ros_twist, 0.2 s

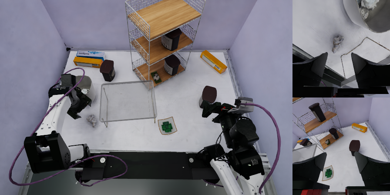R 182 -292 286, 100 2 -9, -1 -96 -27, 91. L 234 332 122, 27 18 -95, 79 -60 11, 69. Camera -156 -10 940, 49 2 -87, 0 -100 -2

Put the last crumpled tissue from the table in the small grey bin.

right_twist: {linear: {x: 0.000, y: 0.000, z: 0.000}, angular: {x: 0.00, y: 0.00, z: 0.00}}
right_gripper: {position: 0.091}
left_twist: {linear: {x: -0.041, y: -0.021, z: -0.048}, angular: {x: -0.07, y: 0.09, z: 0.03}}
left_gripper: {position: 0.070}
